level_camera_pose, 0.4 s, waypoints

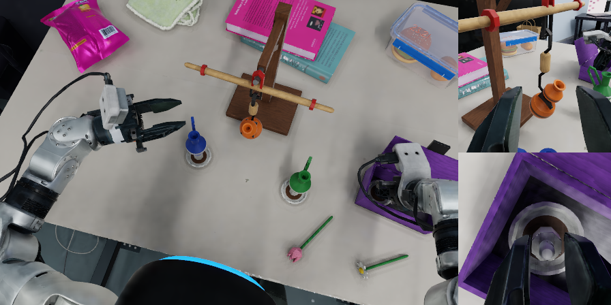R 316 655 179, -8 94 34, 100 7 3, 19. L -87 492 265, 97 -1 25, 25 1 -97, 34. Camera 693, 0 93 37, 100 0 0
R579664295492594534600507503019 L478623316597499525525501403034

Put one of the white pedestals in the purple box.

R578664295491593534600509502034
